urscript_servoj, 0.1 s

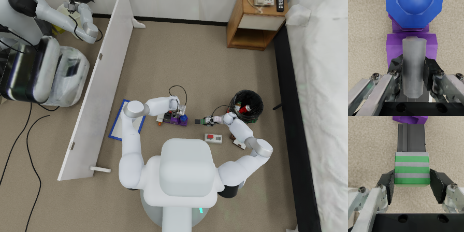R joints -18 42 -46 63 10 12 -41, 466 -222 86, 15 54 -83, 98 2 18, 46. L joints -18 -77 91 -63 -34 28 42, 496 27 123, -1 -10 -100, -98 19 -1, 24. Camera 29 30 1491, 32 1 -95, 5 -100 0
servoj([-0.3083, 0.7387, -0.8003, 1.0972, 0.1787, 0.2181, -0.7179]) # right
rq_move(139) # right
servoj([-0.3192, -1.3499, 1.5890, -1.1014, -0.5994, 0.4928, 0.7305]) # left
rq_move(194) # left

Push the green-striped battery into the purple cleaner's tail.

servoj([-0.3958, 0.9054, -0.7282, 0.8229, 0.3348, 0.3006, -0.7660]) # right
rq_move(253) # right
rq_move(255) # left
